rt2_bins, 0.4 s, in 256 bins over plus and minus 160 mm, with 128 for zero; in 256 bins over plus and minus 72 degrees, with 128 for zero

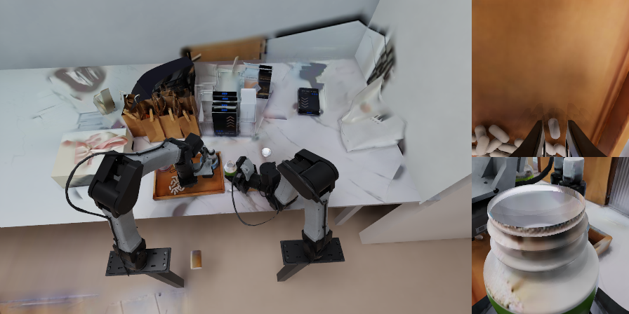R 299 -32 66, 53 81 -25, 84 -55 -1, 48. L 282 134 29, 1 -1 -100, -97 -24 -1, 18. Camera -174 -28 923, 54 -3 -84, -6 -100 0

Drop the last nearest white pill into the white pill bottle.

0 128 128 128 128 128 128 158 128 129 127 128 128 128 208
